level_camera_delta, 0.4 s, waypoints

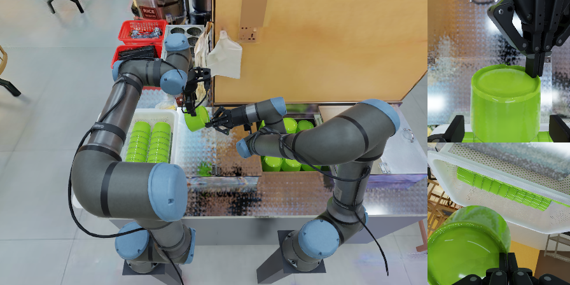R -21 846 657, -91 41 -1, 15 31 -94, 4. L -78 784 699, 14 99 0, 1 0 -100, 87. Camera 1188, 0 83 56, 100 0 0

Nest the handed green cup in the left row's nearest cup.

R500500500500500500496 L517539499501501499501
